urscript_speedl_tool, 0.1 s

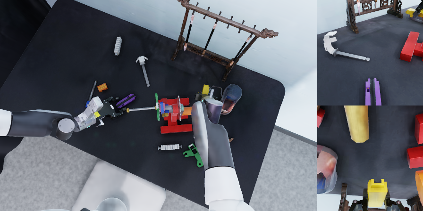R 195 953 278, 10 87 48, -98 0 21, 26. L -176 1012 252, 70 50 51, 57 4 -82, 50. Camera 1029, 0 97 24, 100 0 0

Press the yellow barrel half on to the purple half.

speedl(in_tool([0.000, 0.000, 0.000, 0.00, 0.00, 0.00]), a=5) # right
rq_move(255) # right
speedl(in_tool([-0.005, -0.014, -0.007, 0.03, 0.00, 0.02]), a=5) # left
rq_move(82) # left
